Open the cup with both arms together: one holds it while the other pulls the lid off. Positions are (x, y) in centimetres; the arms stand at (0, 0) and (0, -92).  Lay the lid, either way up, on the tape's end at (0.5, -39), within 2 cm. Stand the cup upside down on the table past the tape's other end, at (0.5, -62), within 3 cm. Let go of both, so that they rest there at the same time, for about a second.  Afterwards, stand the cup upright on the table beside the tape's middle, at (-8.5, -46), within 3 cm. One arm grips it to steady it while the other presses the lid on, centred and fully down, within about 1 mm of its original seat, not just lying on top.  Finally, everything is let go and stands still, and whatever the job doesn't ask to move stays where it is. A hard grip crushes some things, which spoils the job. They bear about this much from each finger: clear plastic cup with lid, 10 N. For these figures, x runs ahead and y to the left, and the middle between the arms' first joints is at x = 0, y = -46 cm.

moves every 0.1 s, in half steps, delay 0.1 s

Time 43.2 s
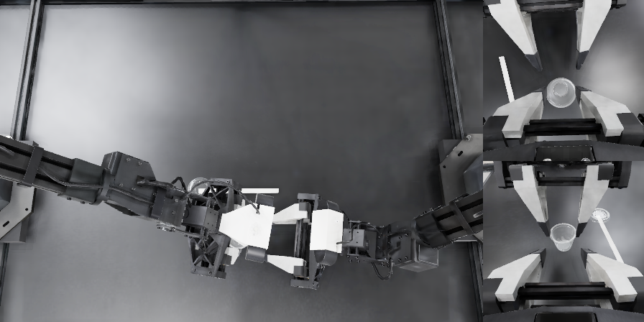C573 R505691271408537512513500599050 L497692271542590492481500402041

hold
hold
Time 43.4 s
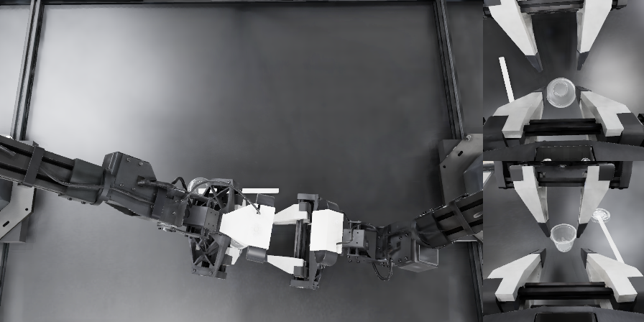C573 R505691271408537512513500599050 L497692271543590492481500402041

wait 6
L497500500499500502519
L497500500499500502519
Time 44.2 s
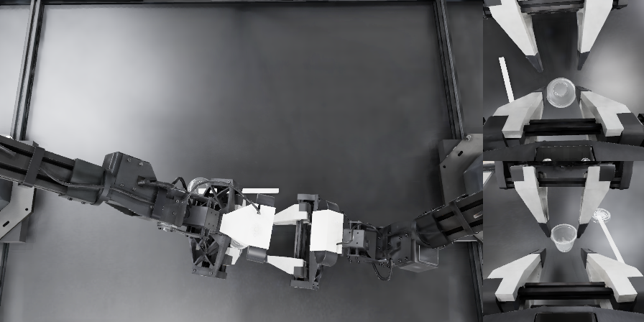C573 R505691271408537512513500599050 L497692271542590492481500402044

L499500502500500500511
L502498501
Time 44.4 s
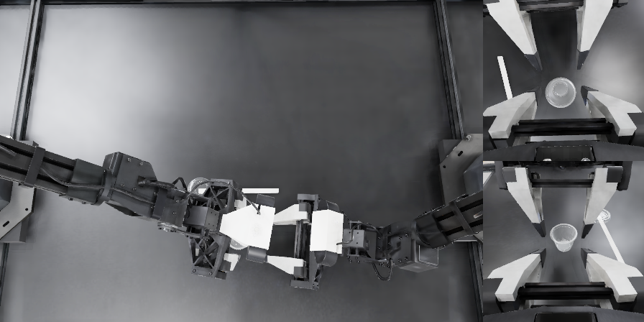C573 R505691271408537512513500599050 L497692271542590492481500402058

hold
hold
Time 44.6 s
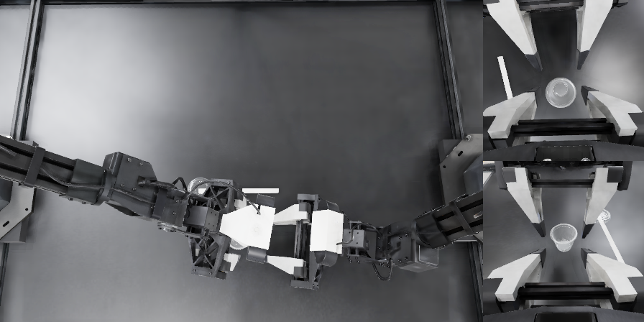C573 R505691271408537512513500599050 L497692271542590492480500402059

hold
L494484501
L488472504
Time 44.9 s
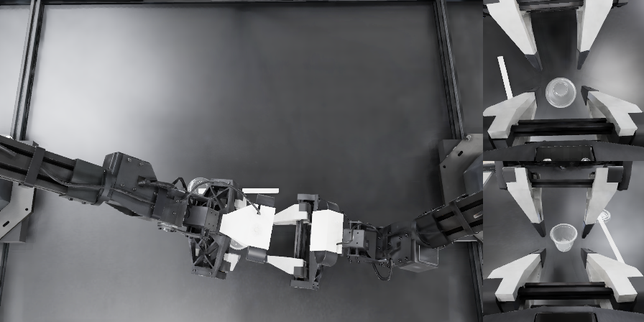C573 R505691271408537512513500599050 L497692271542591492480500402059

L474456513
L460444523500496497500
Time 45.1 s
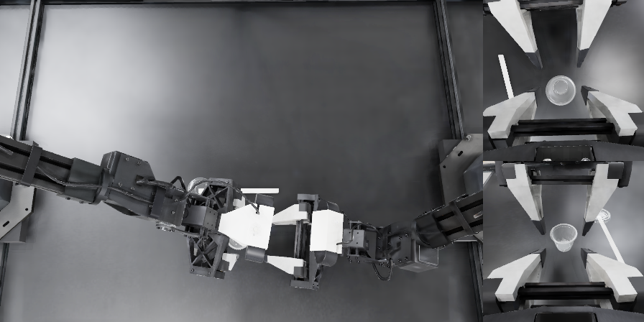C573 R505691271408537512513500599050 L495691271541591492480500402059

L442458548498490499500
L431478571498484499500
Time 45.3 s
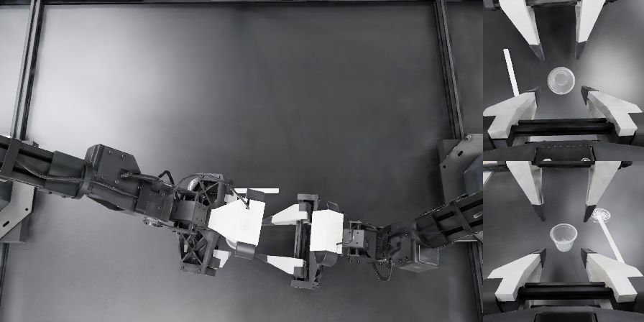C573 R505691271408537512513500599050 L492686273542591492481500402059

L426498585500478500500
L428506586501478498500
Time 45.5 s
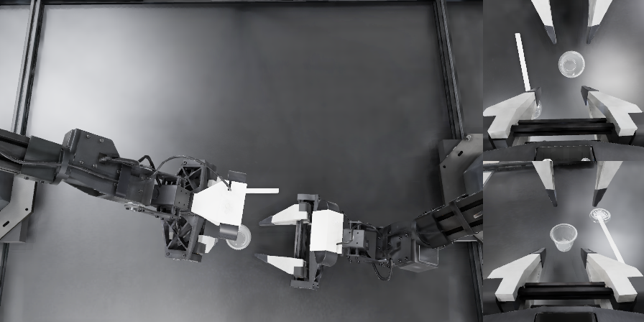C573 R505691271408537512513500599050 L486685279542591494486500401059

L440520575501480498500
L455530564500482500500
